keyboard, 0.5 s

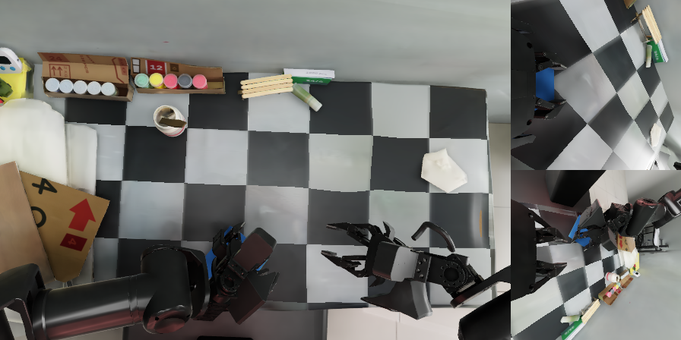R 171 694 -85, -73 66 18, 24 0 97, 40. L 27 850 -96, 35 85 40, 75 0 -66, 65. Camera 862, 4 100 7, 100 -4 0

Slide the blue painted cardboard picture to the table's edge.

R> a3 f1 x1 L> a23 s24 q2 x1
